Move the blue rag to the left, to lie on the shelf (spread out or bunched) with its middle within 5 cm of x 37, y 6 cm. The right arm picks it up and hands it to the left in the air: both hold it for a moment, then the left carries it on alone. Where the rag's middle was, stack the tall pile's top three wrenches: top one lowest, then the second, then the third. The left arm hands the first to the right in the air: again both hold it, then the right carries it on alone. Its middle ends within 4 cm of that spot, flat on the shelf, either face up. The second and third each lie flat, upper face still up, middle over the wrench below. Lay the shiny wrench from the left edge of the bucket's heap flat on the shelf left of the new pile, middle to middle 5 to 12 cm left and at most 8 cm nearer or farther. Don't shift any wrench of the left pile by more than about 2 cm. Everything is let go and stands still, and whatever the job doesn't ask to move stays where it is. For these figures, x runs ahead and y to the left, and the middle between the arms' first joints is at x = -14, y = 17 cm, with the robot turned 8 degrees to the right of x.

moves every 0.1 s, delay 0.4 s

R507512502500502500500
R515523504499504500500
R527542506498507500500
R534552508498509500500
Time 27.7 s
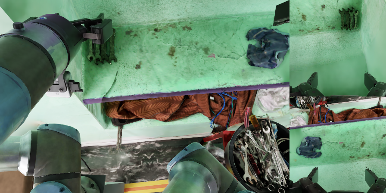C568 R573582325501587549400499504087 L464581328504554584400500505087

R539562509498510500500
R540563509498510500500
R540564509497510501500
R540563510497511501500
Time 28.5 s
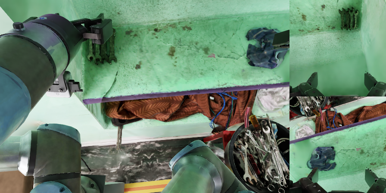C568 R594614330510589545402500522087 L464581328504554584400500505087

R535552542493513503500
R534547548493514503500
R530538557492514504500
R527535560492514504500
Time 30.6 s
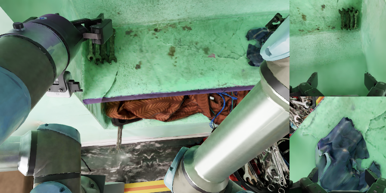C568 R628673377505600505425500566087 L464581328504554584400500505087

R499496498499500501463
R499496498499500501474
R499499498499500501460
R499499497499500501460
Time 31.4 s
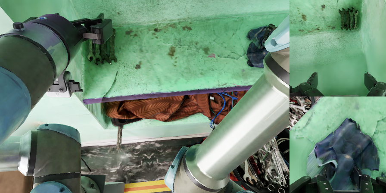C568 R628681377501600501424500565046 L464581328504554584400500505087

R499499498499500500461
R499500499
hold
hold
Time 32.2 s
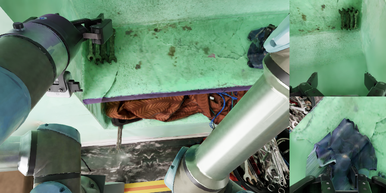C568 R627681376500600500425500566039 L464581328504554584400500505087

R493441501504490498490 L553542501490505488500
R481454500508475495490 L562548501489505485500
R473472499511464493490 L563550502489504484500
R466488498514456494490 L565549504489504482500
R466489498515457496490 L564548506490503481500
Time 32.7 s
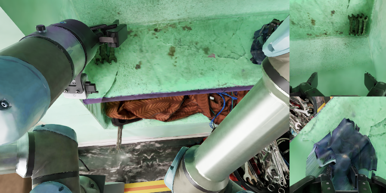C568 R626670375500600500423500563039 L474589329511559580401509507087

R465491498516458498490 L565544513491503480500
R467490497516459499490 L565542519491502480500
R467490498515459502490 L564534532492503482500
R467490498514459503490 L562528540492502482500
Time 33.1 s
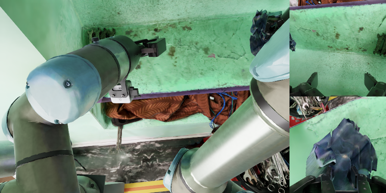C568 R616660375503599516403500525039 L497606330529565570406531510087

R467491497514460505490 L556515552493502485500
R468491496513460506490 L552510556493502486500
R469491496511461509490 L542504550494502490500
R469490497510462509490 L534505541495502491500
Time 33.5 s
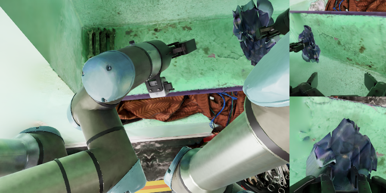C568 R604657374490594533404499472039 L521620338547562562417555508087

R470491497509463511490 L519502523497501495500
R470492497508463511490 L508502512
R472493497506464511490
R472493496505466511490
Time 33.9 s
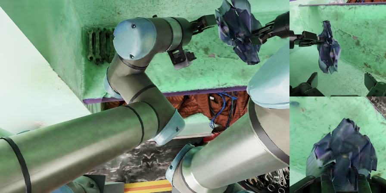C568 R592654372464586535429499429039 L539623357559558556427568505087

R478494497503472509490
R483495498502478508490
R491498499501488504490
R496499500501495502490
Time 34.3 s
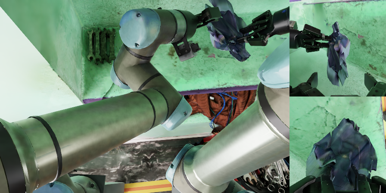C568 R581652371439577520469499405039 L542624361561557554429571505087

hold
hold
hold
L507507506
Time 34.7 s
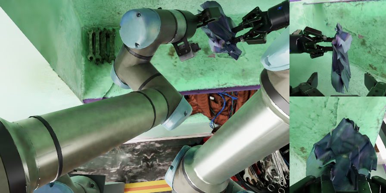C568 R575650370429570505493500400039 L542624361561558554429571505087

L513514512
L522523520
L525527523
L525526522
L521522519
L512511511500500500460
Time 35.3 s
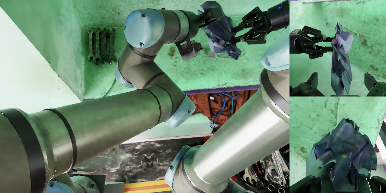C568 R575650370429570505493500400039 L545627364561557554429571505087

L505505505500500500460
L500500500500500500460
L500500499500500500460
L500500500500500500460
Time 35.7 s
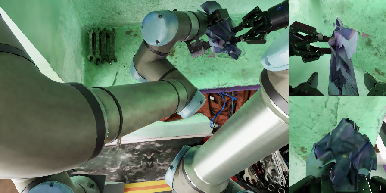C568 R575650370429570505493500400039 L553635371561557554429571505087

L499500500500500500460
L500500500500500500471
L500500499500500500486
L500500499500500500490
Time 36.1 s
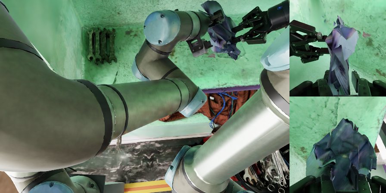C568 R575650370429570505493500400039 L554636372561557554429571505037

L500500500500500500490
L500499500500500500490
hold
hold
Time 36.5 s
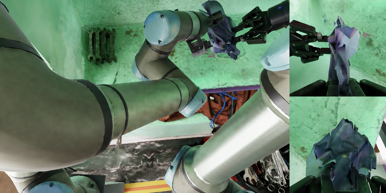C568 R575650370429570505493500400039 L554636372561557554429571505009

hold
hold
R500500500500500500540
R500500500500500500540
R500500500500500500540
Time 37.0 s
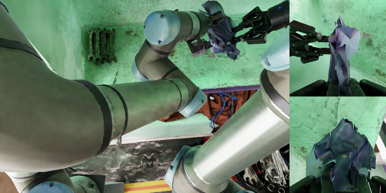C568 R575650370429570505493500400039 L554636372561558554429571505009

R500500500500500500540
R510503499499498495528 L487501498500497499490
R521506499499496490515 L473501497499493499490
R537509500499493482500 L451501494498487497490
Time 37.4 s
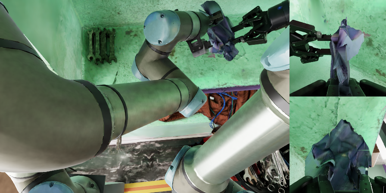C568 R575650370429570505493500400053 L554636372561557554429571505009

R544513499500492479500 L440500493498483496490
R544512499500492479500 L434508490498481495490
R538511499500493482500 L436516488497480496490
R522506501500496490500 L445530486497481496490
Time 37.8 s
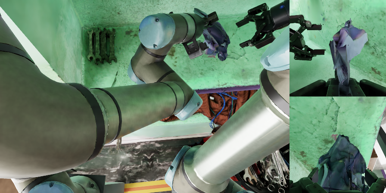C568 R578651370433574503495500400087 L550636371560557556430571502009

R511505501500498495500 L453537484497482496490
R501502501 L465545484498484496490
R501502500 L470547484498485497490
L473548484498486497490
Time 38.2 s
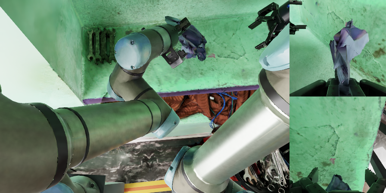C568 R594655369455590498506500400087 L525639367547556568436575482009

L473548484498486497490
L472548484498486497490
L473549483498486497490
L476542485498488498490
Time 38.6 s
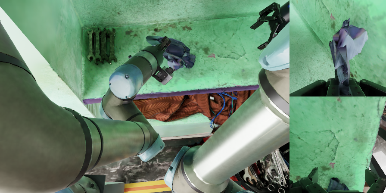C568 R596655370458591497507500400087 L513652362537556575444577470009

L480537487499490498490
L488521493500494499536
L494511496500498500536
L498502499499500501535
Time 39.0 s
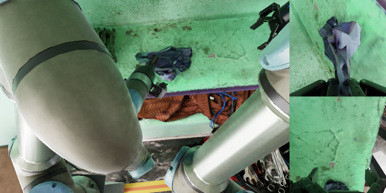C568 R596656370458591497507500400087 L503671356524556579455579458009

L499501500499500501523
L499501500500500500511
hold
hold
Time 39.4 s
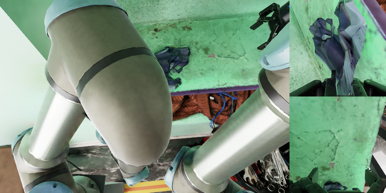C568 R596656370458591497507500400087 L499678353520556581460579455027

hold
hold
hold
hold
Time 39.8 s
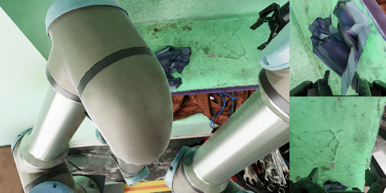C568 R596656370458591497507500400087 L499678353520556581460580455044

hold
L497501487497503504500
L493502473494506508500
L489502457490510513500
L487502452489512515500
L481489470486516518500
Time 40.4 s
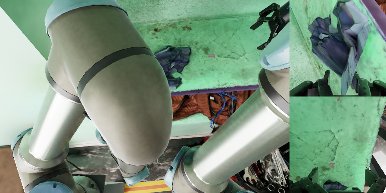C568 R596656370458591497507500400087 L499678353520556580459579455044

L476476493483519519500
L471463513482520521500
L470462513483521523500
L464464520486521526500
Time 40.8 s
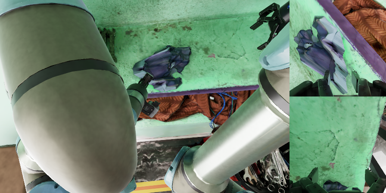C568 R596656370458591497507500400087 L494679339519569570441565452044

L460467526488521527500
L455483539490517522500
L453497547492513516500
L451510555493509511500
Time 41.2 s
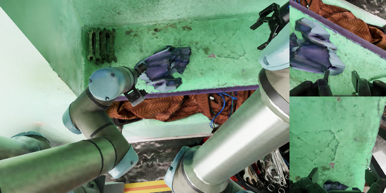C568 R596656370458591497507500400087 L486669340513585551419539457044

L452513555494508510500
L454514554495507509500
L455514551495507509500
L464511542496506507500
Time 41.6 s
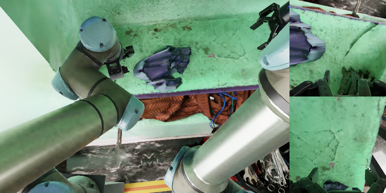C568 R596656370458591497507500400087 L470662353498593538404509474044

L471509534497505506500
L485505518498502503500
L493503508
hold
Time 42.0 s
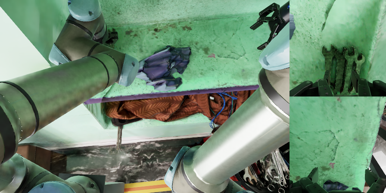C568 R596656370458591497507500400087 L451667374489594531401494484044

hold
hold
hold
L499505500495500500494
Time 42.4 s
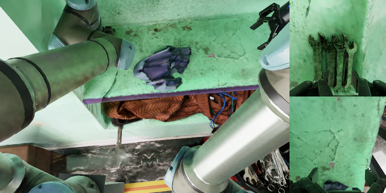C568 R596656370458591497507500400087 L445668381487595529401490487044

L498510500491500499494
L496519500484501499483
L495524499482501498489
L496527499486501499489
L498528499493500499500
L499521500
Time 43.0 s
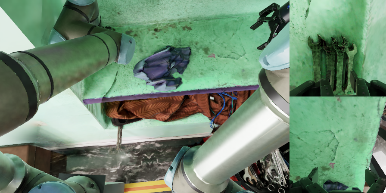C568 R596656370458591497507500400087 L445671381487597522401490488038

L499515500
L500506499
L500503499
hold
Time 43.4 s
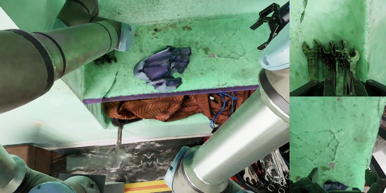C568 R596656370458591497507500400087 L444680381489599508401490490027

hold
hold
hold
L500500499500500500473
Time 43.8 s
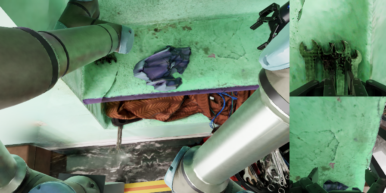C568 R596656370458591497507500400087 L444683381489599507401490490027

L500500500500500500473
L500500500500500500475
L500500500500500500479
L500500500500500500479
L500500500500500500479
L503491499501501500490
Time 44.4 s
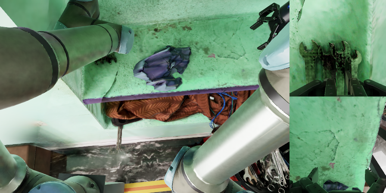C568 R596656370458591497507500400087 L444683380489599507401490490021

L506481497502501500490
L520469489507505501490
L532464482510509501490
L548459476514514500490
L554456476514515499490
L565465480511521499490
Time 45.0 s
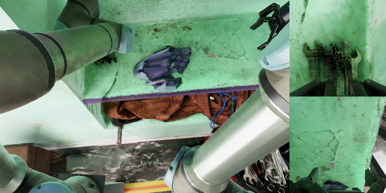C568 R596656370458591497507500400087 L445679380489599509401490491021

L571475485507525499490
L577490491502530500490
L578495494500531500490
R488500499500499497475 L579500498499532501490
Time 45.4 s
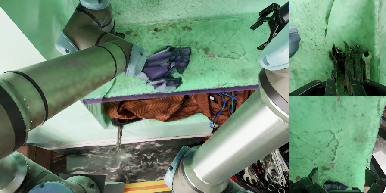C568 R596656370458591497507500400087 L459666373491597524401490504021

R476500498501498495475 L579500498498532501490
R468499497501497493460 L580501497498532501490
R471498497501497493472 L579500497498532501490
R482499499500498496480 L579501496499532502490
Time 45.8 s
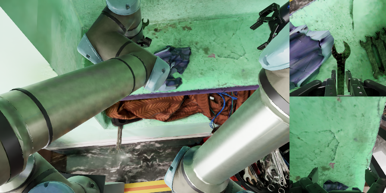C568 R596656370458591497507500400087 L486660369501595531407490537021

R492499500500499498492 L579501497499532502490
L579506497499530502490
L578510497499529501490
L575515497499526502490
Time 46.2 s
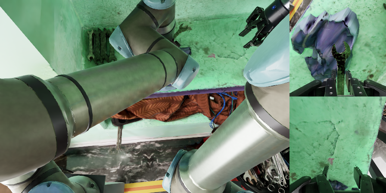C568 R586656368465594496510500401046 L518660368513596525433490574021

L572518498500523502490
L559518499500518502490
L547516499500514501490
L524509500499507500490
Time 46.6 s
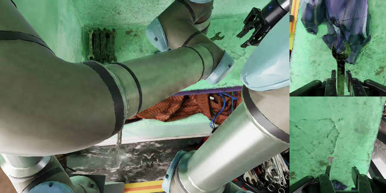C568 R585656368466594496510500401042 L547662367519597518466490593021

L511504500
hold
hold
hold
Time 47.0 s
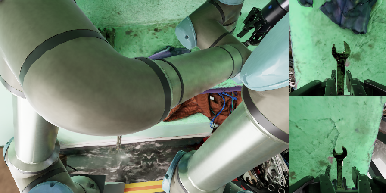C568 R585656369466594496510500401042 L567668367521597513487490599021

R497508499
R493517499500500500495
R490525497500500500492
R490526497500501500492
R492521498
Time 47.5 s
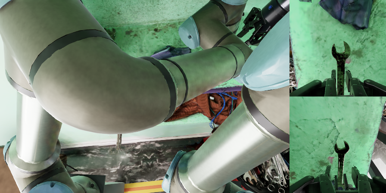C568 R585656369466594496510500401042 L568668367521597512488490599021

R494516499
R497509499
R498505498
R499503499
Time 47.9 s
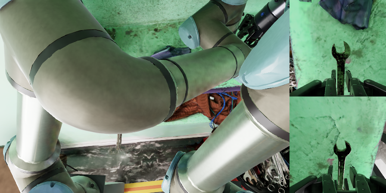C568 R582663368467594497510501401034 L568668367521597512488490599021

R499503499
R499502499499500501466
R499502499499500501466
R499501499499500500467
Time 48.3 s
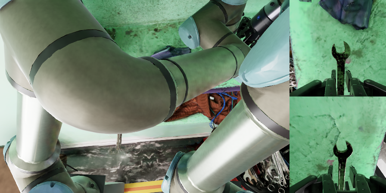C568 R581666368467594497510501400034 L568668367521597512488490599021

R500501500500500500479
R500500500500500500479
R500500500500500500479
hold
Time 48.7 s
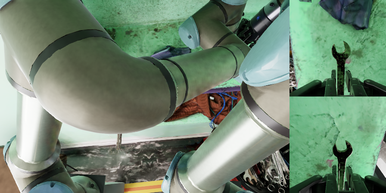C568 R581666368466594497510500400021 L568668367521597512488490599021

hold
hold
hold
L500500500500501500529
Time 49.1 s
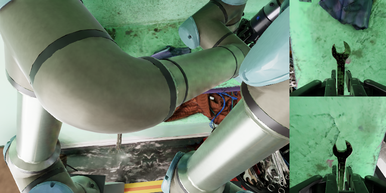C568 R581666368466594497510500400021 L568668367521597512488490599021

L500500500500501500529
L500500500500500500529
L500500500500499500520
R502500500 L491488499500499500507
R505501501 L482476497
R522505503500502500490 L460470489499494499500
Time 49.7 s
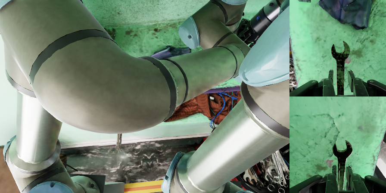C568 R581666368466594496510500400021 L568668367521597512489490599036

R538510504500504501490 L446473482499488497500
R549512506500520502490 L432483474498481496500
R548512508501533503490 L430490471498478495500
R546511509501545504490 L427496469498477494500
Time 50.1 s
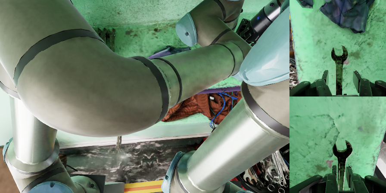C568 R582667368466594496510500400021 L564663366521597512487490599049

R544511508501545504490 L427495469498476494500
R543511507502545504490 L428496467499478495500
R543511507502544503490 L429496465499478496500
R543511507503544503490 L431496461499480497500
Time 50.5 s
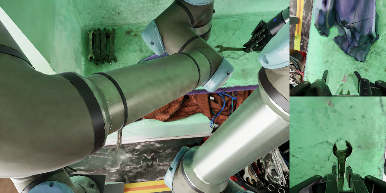C568 R596670370465593504489500401021 L544658358523596515468493595049

R542510507503544503490 L432495459499480498500
R542510507504543503490 L435496455499481499500
R542510507504543502490 L436496453499482500500
R534516506503535502490 L439496450498483501500
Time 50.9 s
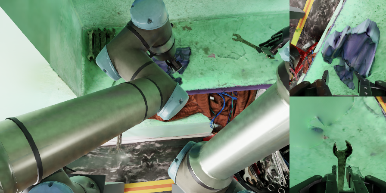C568 R614674374470591528432500427021 L515656344524595520440498580049

R526522503502528501490 L439496449497484502500
R513524501501514501490 L441496450497484502500
R506521500500506500490 L442496451497484502500
R501513499 L453497460498487501500
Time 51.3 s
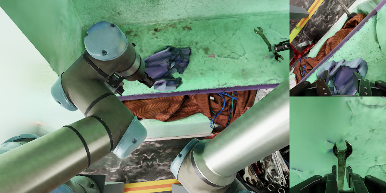C568 R627677376485589543406500466021 L494655330520595524424500565049

R500508499 L462498467499490501500
R500502500500500500524 L480500483499495501500
R500502499500500500525 L491500493
R500501499500500500524
